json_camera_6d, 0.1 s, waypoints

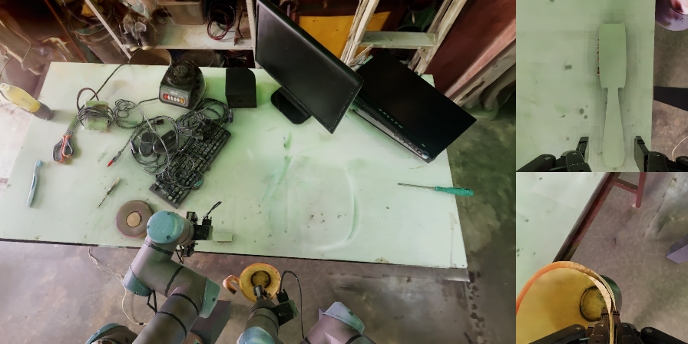R 30 392 801, 10 12 99, 41 90 -16, 5. L -220 221 898, 0 30 95, -5 95 -30, 50. Camera 948, -3 -31 -95
{"right": {"position": [0.030, 0.392, 0.801], "rotation": [0.906, -0.420, -0.042, 0.410, 0.899, -0.156], "gripper": 0.005}, "left": {"position": [-0.220, 0.221, 0.898], "rotation": [0.999, 0.049, -0.014, -0.051, 0.952, -0.302], "gripper": 0.050}}

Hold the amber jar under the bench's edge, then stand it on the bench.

{"right": {"position": [0.029, 0.386, 0.783], "rotation": [0.904, -0.426, -0.042, 0.415, 0.896, -0.155], "gripper": 0.000}, "left": {"position": [-0.220, 0.221, 0.898], "rotation": [0.999, 0.042, -0.015, -0.044, 0.951, -0.307], "gripper": 0.050}}
